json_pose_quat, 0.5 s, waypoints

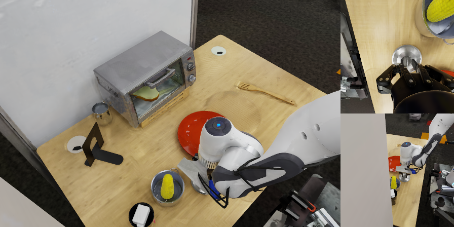R 455 129 23, 0 -1 -100, 100 2 0, 36. Camera 262 486 902, 46 -42 -78, -67 -74 0
{"arm": {"position": [0.455, 0.129, 0.023], "rotation": [0.004, 0.698, 0.716, -0.005], "gripper": 0.036}}

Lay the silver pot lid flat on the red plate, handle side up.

{"arm": {"position": [0.455, 0.130, 0.029], "rotation": [-0.002, 0.692, 0.722, 0.001], "gripper": 0.000}}
